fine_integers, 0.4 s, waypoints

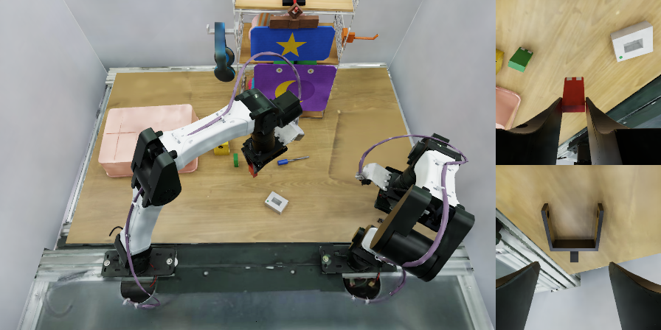R 129 -438 74, 0 0 -100, 90 -44 0, 82. L 240 -28 133, 10 -9 -99, -84 -54 -4, 25. Camera -167 -19 861, 49 2 -87, -1 -100 -2
12869,-43797,7407,-26685,-16549,-37,8151,24030,-2808,13297,27262,-14864,2043,2545

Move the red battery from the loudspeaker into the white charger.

12851,-43812,7405,-26677,-16555,-30,8152,20183,-7408,10696,29071,-11312,2906,0
